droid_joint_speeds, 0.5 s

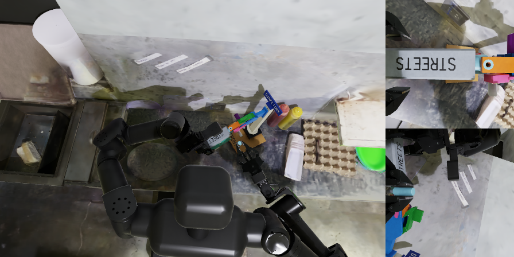R joints 65 -52 -18 -154 -17 -4 -9, 319 -163 362, 85 52 1, 49 -80 34, 14. L joints -62 33 -68 -117 121 67 57, 349 -33 240, 26 -42 -87, -85 -53 0, 76. Camera 37 29 1284, 34 2 -94, 8 -100 1

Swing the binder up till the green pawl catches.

[0.00, 0.00, 0.00, 0.00, 0.00, 0.00, 0.00, 1.00, 0.71, 0.64, 0.32, -0.76, -1.30, -0.50, -0.92, 0.28]
